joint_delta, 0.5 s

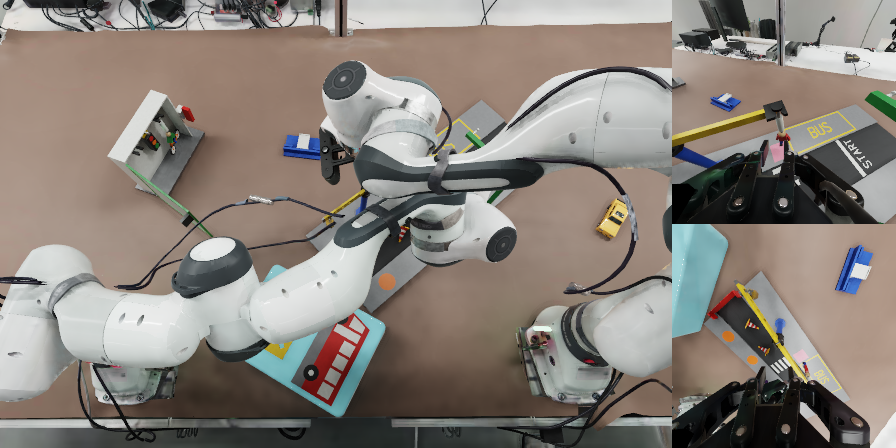R joints 30 15 30 -108 -17 109 -27, 326 -76 230, 2 -25 -97, 100 8 0, 36. L joints -97 76 50 -47 0 110 -96, 371 -188 146, 72 23 -65, 30 -95 0, 25. Camera -80 21 1045, 34 1 -94, 0 -100 -1

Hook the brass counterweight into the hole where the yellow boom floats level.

R500499500499500500500501 L501507498534499471495500
